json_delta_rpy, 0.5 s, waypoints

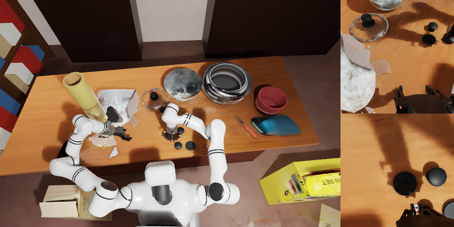R 341 -41 41, 0 0 -100, 1 -100 0, 14. L 359 221 102, 24 -35 -90, -82 -58 0, 61. Camera -109 -41 1102, 51 1 -86, -3 -100 -2

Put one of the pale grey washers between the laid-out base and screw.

{"right": {"position": {"x": -24.5, "y": -142.2, "z": 14.7}, "rotation": {"roll": -0.1, "pitch": -0.2, "yaw": -0.4}, "grip": 0.00}, "left": {"position": {"x": 0.0, "y": 0.2, "z": 0.2}, "rotation": {"roll": 0.1, "pitch": 0.0, "yaw": 0.1}}}
